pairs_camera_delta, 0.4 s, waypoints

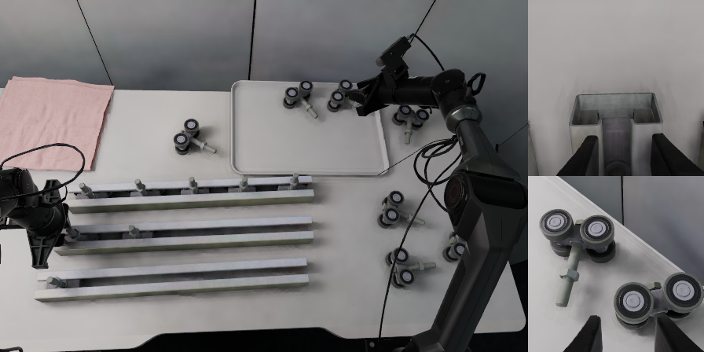R 216 -196 912, -59 -17 79, 69 -62 38, 29. L -400 114 782, -9 42 90, -7 -91 42, 30. Camera 843, 9 -42 -90

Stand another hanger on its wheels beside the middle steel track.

R: position x=+27 y=+1 z=+17 rotation rx=+0.9 ry=-2.4 rz=-0.8 grip=+1 | L: position x=+0 y=+9 z=+8 rotation rx=-1.5 ry=+0.3 rz=-0.1 grip=+1
